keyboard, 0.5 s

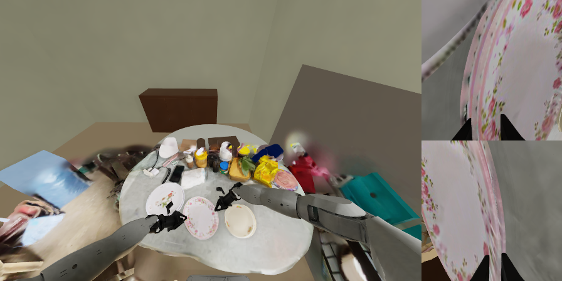R 38 847 303, -69 65 -31, 59 76 27, 9. L -163 845 247, 66 69 30, 63 -72 29, 20. Base. Camera 880, 0 64 77, 100 0 0

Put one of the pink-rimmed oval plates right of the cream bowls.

R> a3 s2 x9 L> d2 f1 x20
